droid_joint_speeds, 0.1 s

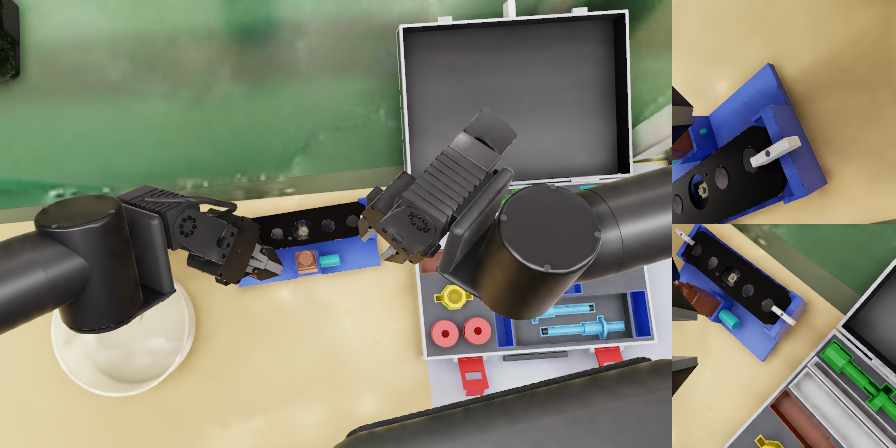R joints -50 -37 88 -133 -156 -57 -72, 272 -25 170, -6 23 -97, -82 -56 -9, 26. L joints -71 49 -118 -104 -164 -6 42, 281 122 70, -27 -42 -87, 84 -54 0, 0. Camera 190 50 904, 15 -3 -99, -22 -98 0

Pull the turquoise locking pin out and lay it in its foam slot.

[0.28, 0.38, -0.08, 0.25, 0.02, -0.76, 0.22, 0.78, 0.00, 0.00, 0.00, 0.00, 0.00, 0.00, 0.00, 1.00]
